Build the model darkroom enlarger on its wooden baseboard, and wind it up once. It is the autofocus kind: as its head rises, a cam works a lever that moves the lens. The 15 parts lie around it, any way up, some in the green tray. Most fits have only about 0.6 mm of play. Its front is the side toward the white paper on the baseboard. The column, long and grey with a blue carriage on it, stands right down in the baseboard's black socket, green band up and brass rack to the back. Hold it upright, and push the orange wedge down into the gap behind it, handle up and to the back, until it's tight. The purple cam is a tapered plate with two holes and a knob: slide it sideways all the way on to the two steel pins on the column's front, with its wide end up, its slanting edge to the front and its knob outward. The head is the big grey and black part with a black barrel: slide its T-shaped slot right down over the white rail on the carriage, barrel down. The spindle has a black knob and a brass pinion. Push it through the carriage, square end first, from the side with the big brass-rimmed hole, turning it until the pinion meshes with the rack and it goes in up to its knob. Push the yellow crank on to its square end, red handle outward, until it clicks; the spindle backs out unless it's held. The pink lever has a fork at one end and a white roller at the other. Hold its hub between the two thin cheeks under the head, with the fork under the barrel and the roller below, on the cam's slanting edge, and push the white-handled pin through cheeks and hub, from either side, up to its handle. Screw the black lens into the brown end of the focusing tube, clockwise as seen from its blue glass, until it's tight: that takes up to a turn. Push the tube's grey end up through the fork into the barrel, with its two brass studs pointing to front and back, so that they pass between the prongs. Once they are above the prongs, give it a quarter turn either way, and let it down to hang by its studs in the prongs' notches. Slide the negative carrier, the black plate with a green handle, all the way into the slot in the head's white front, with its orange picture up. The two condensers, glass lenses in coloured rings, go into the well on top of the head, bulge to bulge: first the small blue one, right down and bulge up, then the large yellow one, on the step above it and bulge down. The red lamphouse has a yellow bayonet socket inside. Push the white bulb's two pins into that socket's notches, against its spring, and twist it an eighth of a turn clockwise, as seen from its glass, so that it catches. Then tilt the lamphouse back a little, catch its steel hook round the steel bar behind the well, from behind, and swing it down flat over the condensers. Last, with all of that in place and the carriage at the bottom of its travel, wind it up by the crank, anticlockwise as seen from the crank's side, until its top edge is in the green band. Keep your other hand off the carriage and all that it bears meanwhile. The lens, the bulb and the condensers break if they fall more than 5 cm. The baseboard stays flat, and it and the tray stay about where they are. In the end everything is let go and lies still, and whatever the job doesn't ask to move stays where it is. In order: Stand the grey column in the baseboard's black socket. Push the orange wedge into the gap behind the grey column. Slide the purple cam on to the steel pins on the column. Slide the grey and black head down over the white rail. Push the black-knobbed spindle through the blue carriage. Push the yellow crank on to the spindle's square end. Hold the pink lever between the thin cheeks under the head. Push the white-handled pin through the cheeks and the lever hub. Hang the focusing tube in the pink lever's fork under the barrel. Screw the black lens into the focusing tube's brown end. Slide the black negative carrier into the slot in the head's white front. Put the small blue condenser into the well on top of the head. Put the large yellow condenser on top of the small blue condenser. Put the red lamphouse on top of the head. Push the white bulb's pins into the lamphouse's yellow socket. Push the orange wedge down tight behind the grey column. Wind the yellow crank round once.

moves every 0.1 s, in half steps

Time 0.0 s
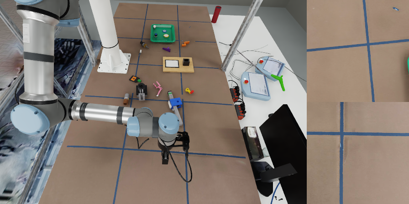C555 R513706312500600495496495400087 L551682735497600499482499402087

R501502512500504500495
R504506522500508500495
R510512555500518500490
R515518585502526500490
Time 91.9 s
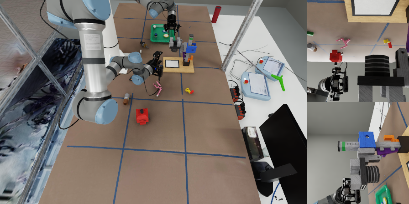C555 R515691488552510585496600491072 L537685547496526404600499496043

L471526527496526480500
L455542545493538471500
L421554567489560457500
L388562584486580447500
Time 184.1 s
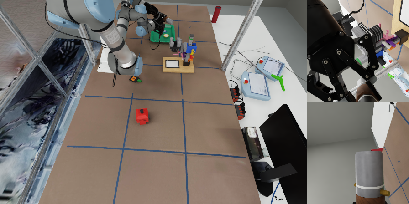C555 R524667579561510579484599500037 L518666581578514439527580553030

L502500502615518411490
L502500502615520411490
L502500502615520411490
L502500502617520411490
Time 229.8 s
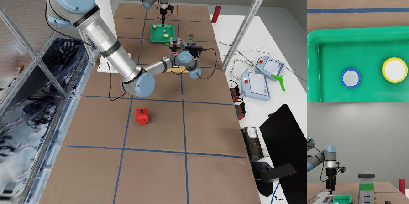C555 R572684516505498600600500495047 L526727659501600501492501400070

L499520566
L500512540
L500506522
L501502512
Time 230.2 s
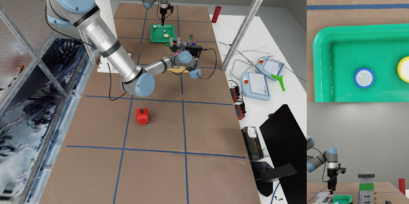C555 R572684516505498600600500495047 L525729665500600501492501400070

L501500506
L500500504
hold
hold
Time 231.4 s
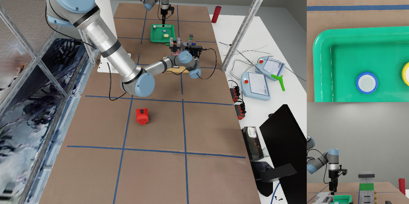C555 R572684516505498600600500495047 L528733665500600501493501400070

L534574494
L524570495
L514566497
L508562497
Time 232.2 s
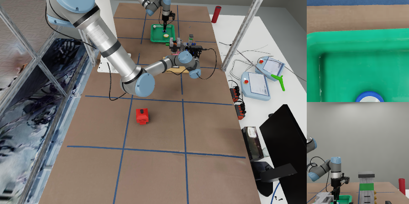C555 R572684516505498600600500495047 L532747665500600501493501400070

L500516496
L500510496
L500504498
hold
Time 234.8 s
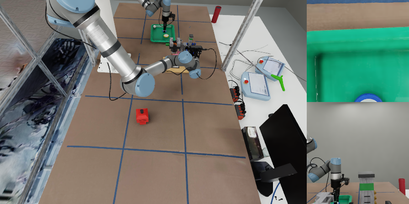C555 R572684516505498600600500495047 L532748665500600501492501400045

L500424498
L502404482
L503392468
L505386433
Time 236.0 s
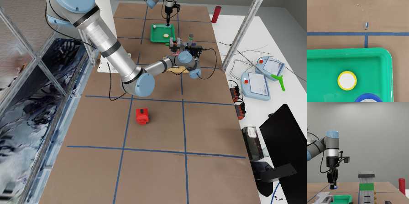C555 R572684516505498600600500495047 L535707624501600501494501400045

L513378283
L514386279500498498490
L514392275
L515402271
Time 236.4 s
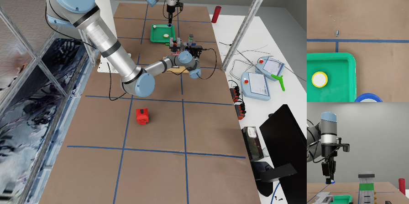C555 R572684516505498600600500495047 L537693598501600501494501400045

L515410269
L517420265500498500490
L517428263
L516438261500498498490
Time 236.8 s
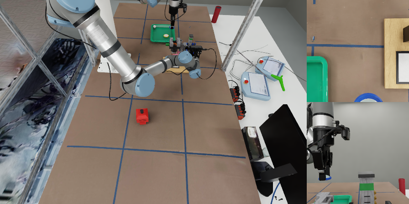C555 R572684516505498600600500495047 L540684570502600501495501400045

L516448261
L514460275
L513470289
L512486328500498500490
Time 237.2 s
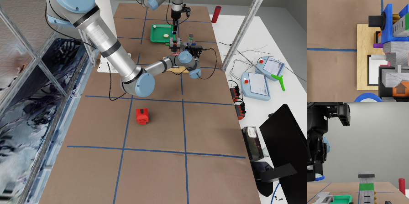C555 R572684516505498600600500495047 L542679543502600501495501400045

L509500360
L506518405
L503530439
L502534466
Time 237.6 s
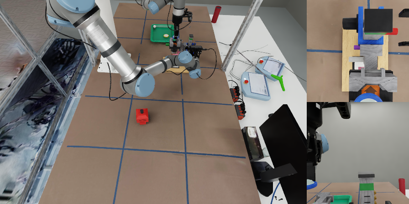C555 R572684516505498600600500495047 L543680530502600501496501400045

L500532482
L501522492
L500514496
L500508498
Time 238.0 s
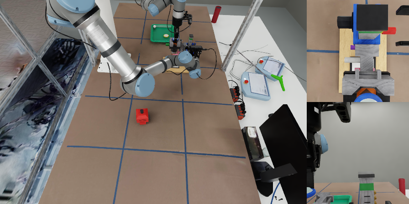C555 R572684516505498600600500495047 L543683528502600501496501400045

L500506500
L500506502
L500504502
hold
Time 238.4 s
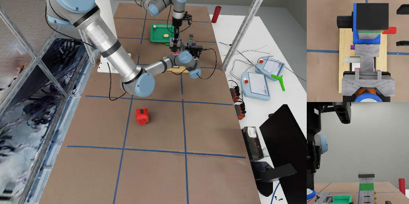C555 R572684516505498600600500495047 L543684528502600501496501400045

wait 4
L500502498
L500504498
L500504498
L500506498
L500510500
L500512500
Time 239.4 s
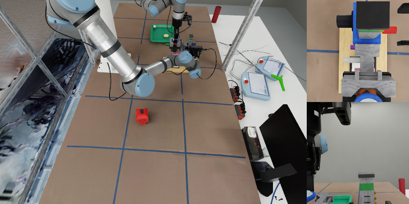C555 R572684516505498600600500495047 L543684528502600501496501400045

L500516500
L500518500
L502520500
L502522500
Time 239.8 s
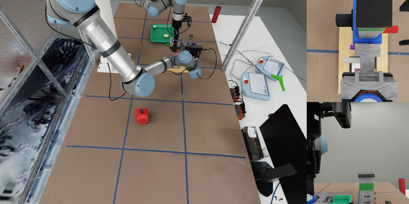C555 R572684516505498600600500495047 L543686528502600501496501400045

L502522500
L500522500
L500522500
L500522500
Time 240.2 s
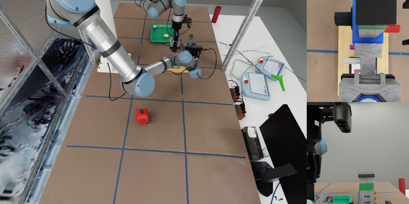C555 R572684516505498600600500495047 L543689528502600501496501400045

L500522500
L500522500
L500518500
L500514500
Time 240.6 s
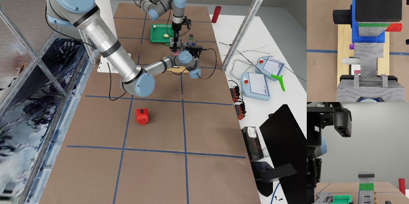C555 R572684516505498600600500495047 L543692528502600501496501400045

L500510500
L500506500
hold
hold
hold
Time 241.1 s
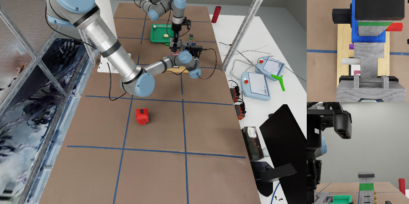C555 R572684516505498600600500495047 L543692528502600501496501400045

L500502500500500500519
L500500500500500500519
L500500500500500500519
L500500500500500500519
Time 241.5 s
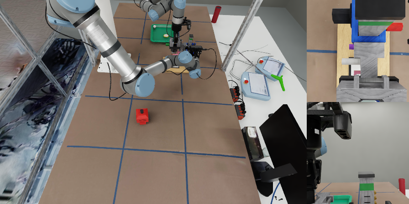C555 R572684516505498600600500495047 L543693528502600501496501400057

L500500500500500500513
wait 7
L500492500
L500484500
L500464500
L500444500
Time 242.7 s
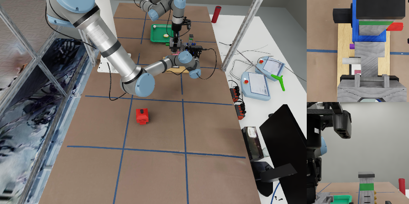C555 R572684516505498600600500495047 L543691528502600501496501400064

L500428498
L500420498
L500428498
L500438500
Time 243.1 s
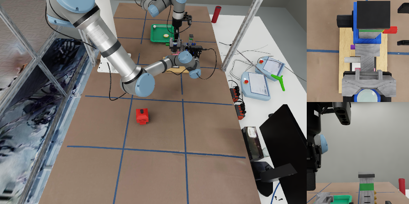C555 R572684516505498600600500495047 L543683528502600501496501400064

L500456500
L500472500
L500482500
L500488500
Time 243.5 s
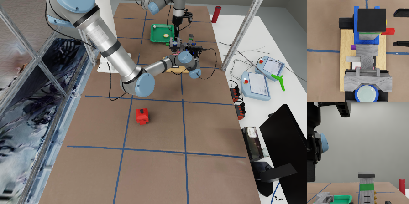C555 R572684516505498600600500495047 L543679528502600501496501400064

L500492500
hold
hold
hold
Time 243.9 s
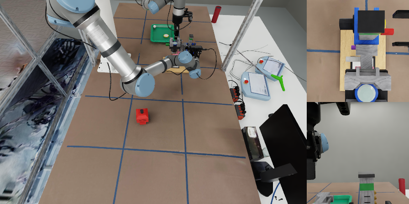C555 R572684516505498600600500495047 L543678528502600501496501400064

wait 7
L499500512
L499498524500500502500
L496496559500502504505
L494492591501504506505
L491498640501508510507
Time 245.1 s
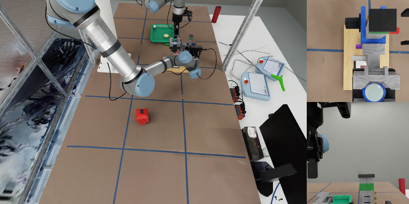C555 R572684516505498600600500495047 L542678533501600501495501400066

L487506676501510512507
L484520707502510514505
L482530725500510516505
L479544734500512516505
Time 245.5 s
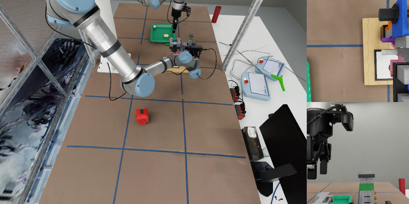C555 R572684516505498600600500495047 L541681556495600502491501400072

L479556736500512516505
L479572734500512516505
L479582732500512516505
L480596725500512516505
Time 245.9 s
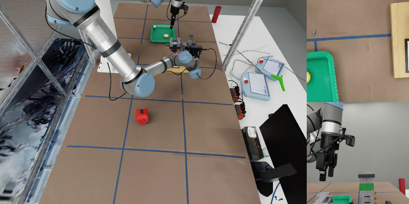C555 R572684516505498600600500495047 L538689584489599502486501401076

L480606721500510516500
L481616717500510516500
L483624713500510514500
L482632705500510514500
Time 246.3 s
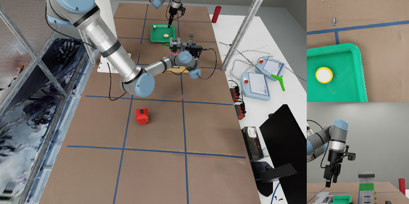C555 R572684516505498600600500495047 L536703610482598503482499402080

L483638699500510514500
L485630675499508512500
L487620654499508510500
L491596618501506508500
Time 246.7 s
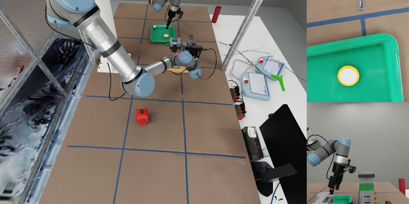C555 R572684516505498600600500495047 L535719632477597503478498402080

L493574587501504506500
L496548555
L497528532
L498514516
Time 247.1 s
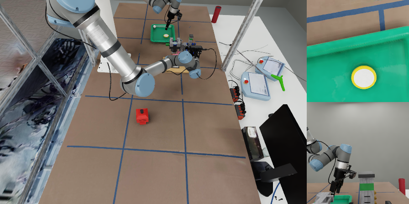C555 R572684516505498600600500495047 L534726640475597504477498403080

L499506508
hold
hold
hold
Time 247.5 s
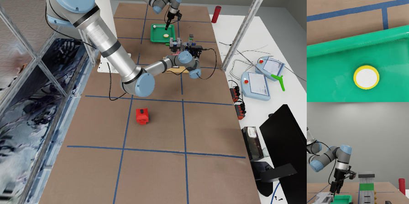C555 R572684516505498600600500495047 L534727641475597504477498403080

L502496496
L502496498
L502498498
L500498496
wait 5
L502512500
L506520499
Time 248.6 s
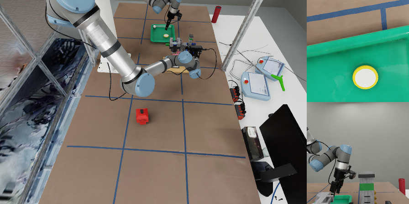C555 R572684516505498600600500495047 L534726641475597504477498403080

L514544497
L522566496
L520578496
L516582496498500498500
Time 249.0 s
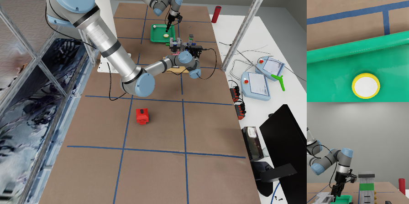C555 R572684516505498600600500495047 L536733640475597504477498403080

L506578497
L498570500
L492564501
L490558503
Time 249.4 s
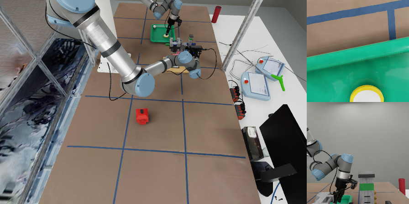C555 R572684516505498600600500495047 L536742640476597503477497403080

L490548503
L490540505
L494526505
L496518504
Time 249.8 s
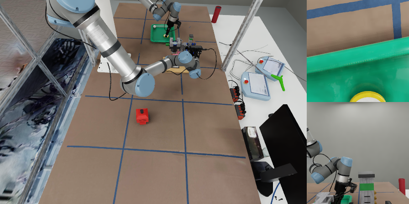C555 R572684516505498600600500495047 L535746640476597503477497403080

L498510504
L498506502
L498504502
hold
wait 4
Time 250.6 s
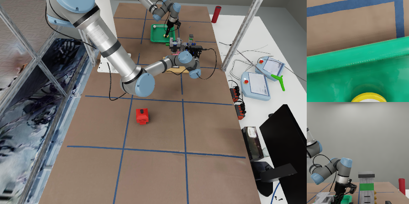C555 R572684516505498600600500495047 L535748640476597503477497403080

hold
hold
L502498500500500500460
L502498500500500500460
L500498500500500500460
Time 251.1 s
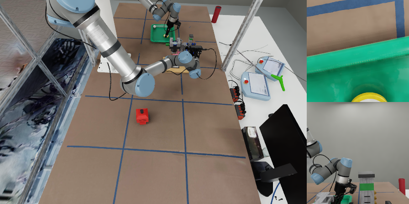C555 R572684516505498600600500495047 L535748640476597503477497403072

L500500500
L500500500500500500460
L502500500500500500460
L502500500500500500460
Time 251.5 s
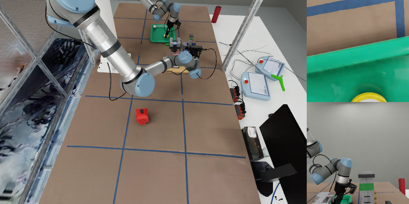C555 R572684516505498600600500495047 L535748640476597503477497403055

L502500500500500500460
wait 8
L498488500
L498478500
L498448498
L500424496
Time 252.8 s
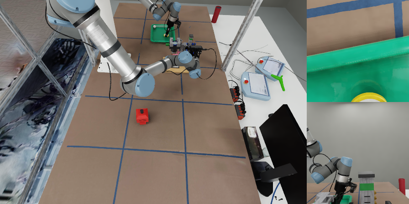C555 R572684516505498600600500495047 L535745640476597503477497403055

L500404482
L503390468
L503380435500498500490
L506374407502496500490
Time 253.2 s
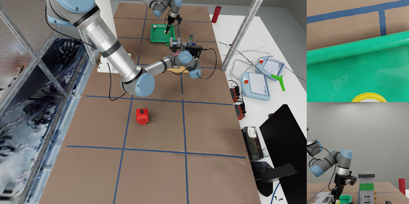C555 R572684516505498600600500495047 L535733637476597503477498403055

L508362372502494500490
L510354346502492500490
L509350326502490500490
L510348314500490500490
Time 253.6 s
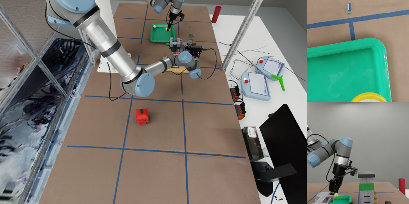C555 R572684516505498600600500495047 L536716619476597504480499402055

L511350304500490500490
L510354298500490498490
L512362292502490498490
L509372286502490498490
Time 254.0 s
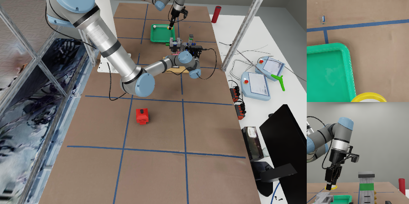C555 R572684516505498600600500495047 L538699596476597503484499401055

L510384278502490500490
L510394274502488500490
L511408269502488500490
L511418265502488500490
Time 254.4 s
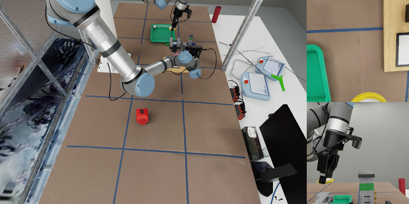C555 R572684516505498600600500495047 L540686569476597502489500401055

L510436272502488500490
L510448280502490500490
L507464306502490500490
L508478328500492500490
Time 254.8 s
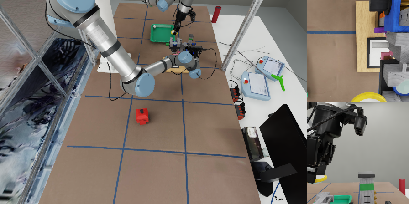C555 R572684516505498600600500495047 L542680543476597502494501400055

L504496367500494500490
L503510399
L501524434
L500532460
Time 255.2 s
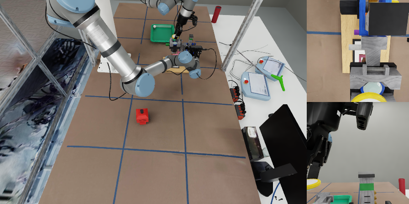C555 R572684516505498600600500495047 L542680530476597502496501400055

L500532478
L499530488
L499520492
L498514496
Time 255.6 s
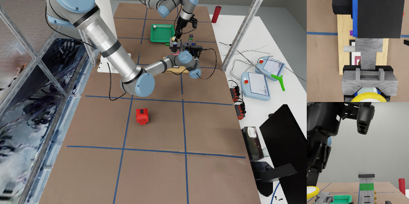C555 R572684516505498600600500495047 L543683528476597501496500400055

L498510498
L498508500
L498506500
L498504500
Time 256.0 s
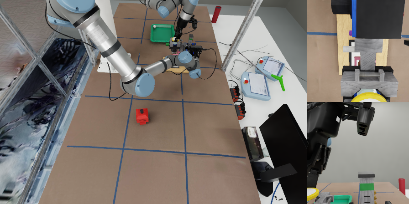C555 R572684516505498600600500495047 L542684528476597501496500400055

L498504500
hold
hold
hold
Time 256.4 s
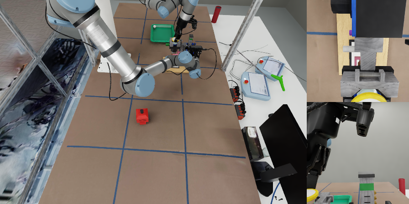C555 R572684516505498600600500495047 L542684528476597501496500400055

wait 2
L502500500496500498490
L502504498492500499490
L502504498492500499490
L500504498492500499490
L502506500
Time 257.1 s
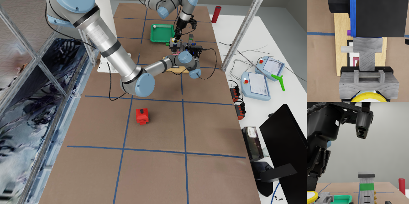C555 R572684516505498600600500495047 L542685528476597499496498400055

L502506500
L502510500
L502510500
L502510500
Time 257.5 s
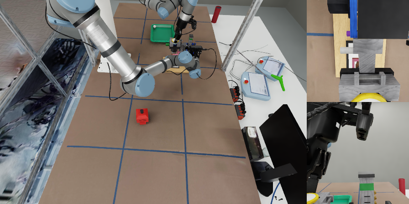C555 R572684516505498600600500495047 L542686528477597497496496400055

L500510500
L500508500
L500506500
hold
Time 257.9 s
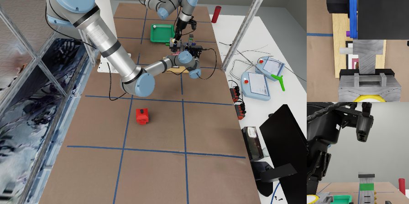C555 R572684516505498600600500495047 L542687527477597497496496400055

hold
hold
hold
L500502502500498500519
L500502502500498500519
